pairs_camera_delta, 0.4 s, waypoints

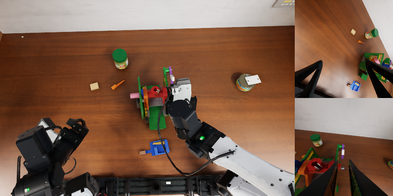R 104 -35 655, -6 -72 69, 99 -12 -3, 25. L -249 116 613, -3 -30 95, 62 -75 -22, 96. Camera 785, -1 -36 -93

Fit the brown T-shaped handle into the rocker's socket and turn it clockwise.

R: position x=+0 y=-1 z=-2 rotation rx=+0.2 ry=-0.3 rz=+0.3 grip=+1 | L: position x=-128 y=+87 z=+47 rotation rx=-11.9 ry=-24.4 rz=-10.2 grip=+1
